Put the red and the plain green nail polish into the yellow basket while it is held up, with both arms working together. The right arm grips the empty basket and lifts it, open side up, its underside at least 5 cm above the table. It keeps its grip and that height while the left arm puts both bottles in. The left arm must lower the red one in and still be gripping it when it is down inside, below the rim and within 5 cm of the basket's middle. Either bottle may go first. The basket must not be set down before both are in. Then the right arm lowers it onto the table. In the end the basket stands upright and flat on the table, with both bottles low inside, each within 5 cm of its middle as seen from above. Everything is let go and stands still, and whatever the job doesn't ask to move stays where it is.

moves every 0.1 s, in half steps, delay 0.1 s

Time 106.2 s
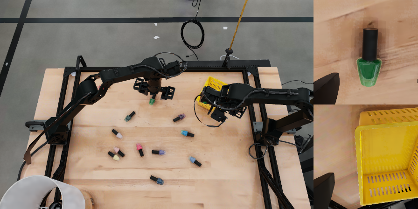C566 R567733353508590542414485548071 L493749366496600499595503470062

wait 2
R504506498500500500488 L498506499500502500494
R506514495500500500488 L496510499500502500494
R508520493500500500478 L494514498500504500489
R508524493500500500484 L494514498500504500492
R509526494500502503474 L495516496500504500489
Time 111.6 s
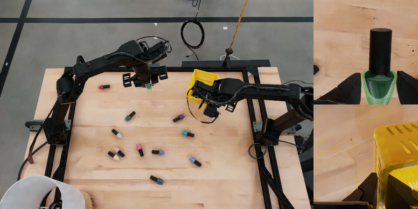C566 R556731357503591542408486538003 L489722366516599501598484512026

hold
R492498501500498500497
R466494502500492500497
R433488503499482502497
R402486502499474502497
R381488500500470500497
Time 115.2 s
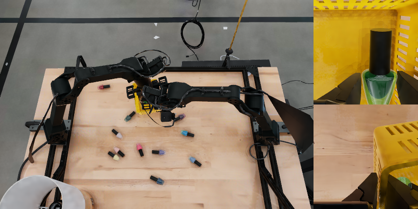C566 R500734352482591536402485488003 L492739362524597502596476514026

L498516499
L500508497500500500514
L500504500500500500508
L501500498500500500506
hold
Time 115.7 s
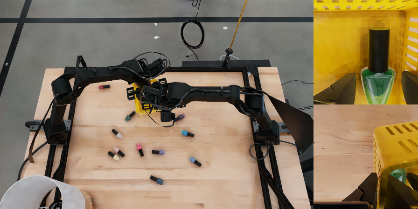C566 R500734352482591536402485488003 L492742362524597502596476515034

hold
hold
L500492500
L500486500
L499478502
L497474500
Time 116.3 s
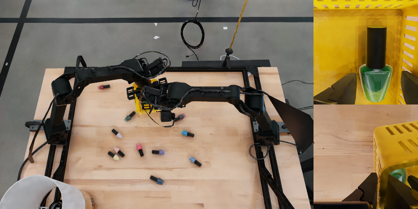C566 R500734352482591536402485488003 L492740362524597501596476515034

L497470500
L497470500
L498472503
L498474503
L494474505499500502505
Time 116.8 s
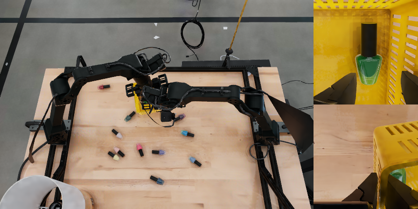C566 R500734352482591536402485488003 L492733362524597502596476515034

L492472507499500504505
L492474507499500504506
L492476507499500504500
L491476509499500504506
L492474507499500504505
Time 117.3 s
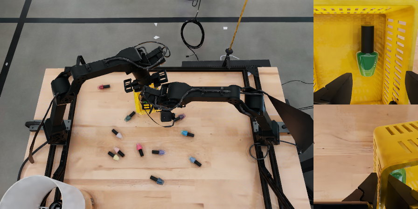C566 R500734352482591536402485488003 L490727364521598501597479515041

L494472505500500503507
L495474504
L498474503499500502506
L499474502
L499472502500500500506
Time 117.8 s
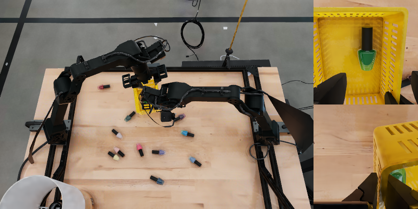C566 R500734352482591536402485488003 L489720365519598500597481516051

L499472502
L500484500
L498496499
hold
hold
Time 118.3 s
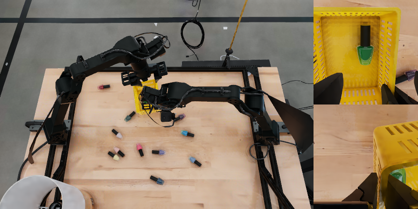C566 R500734352482591536402485488003 L489716365519598500597481516056

hold
hold
L498502503500498500500
L489508512499488502500
L474516526495474504500
L460524538494460505500
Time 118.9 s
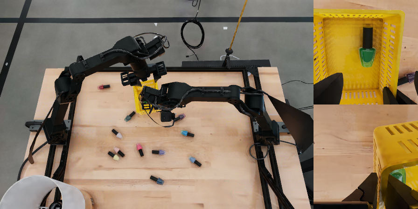C566 R500734352482591536402485488003 L488717366518598500596482520056

L448532544492448507500
L437538548491438506500
L425542549490432507500
L417546546490428507500
L409550540491424509500
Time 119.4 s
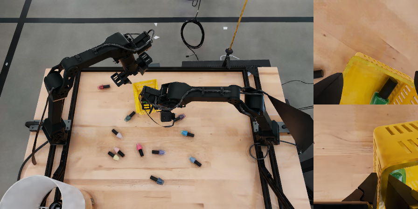C566 R500734352482591536402485488003 L472726377512599501575490565056

L404552534491420509500
L401552527491422509500
L403550518491424509500
L407548509494428508500
L414544502494434508500
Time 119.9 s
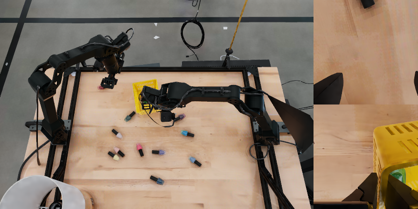C566 R500734352482591536402485488003 L449738384503600500519499598056

L424538496495444506500
L438530494496454505500
L455524494498466503500
L475514497499480502500
L488504499499490502500
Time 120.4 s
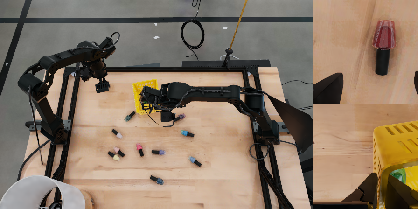C566 R500734352482591536402485488003 L433746383499600498478502597056

hold
hold
hold
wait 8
L497508500500502500500
L495514504500506500500
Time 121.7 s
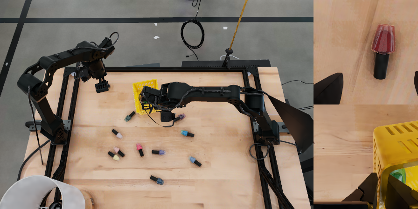C566 R500734352482591536402485488003 L432746383499600498475502597056

L490520503500506500492
L489524505500508500492
L489526505500508500489
L489526505500508500494
L492524504500506500494
